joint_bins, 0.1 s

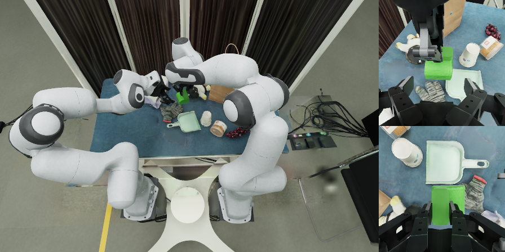R joints 0 20 31 -110 -10 120 150, 510 34 198, -11 -4 -99, -36 93 0, 24. L joints -84 -42 83 -154 5 164 22, 474 107 218, 25 -63 -73, -93 -38 1, 80. Camera -196 -7 1159, 46 1 -89, 3 -100 1

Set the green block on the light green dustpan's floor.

128 129 128 129 128 127 127 0 128 128 128 128 128 128 128 239
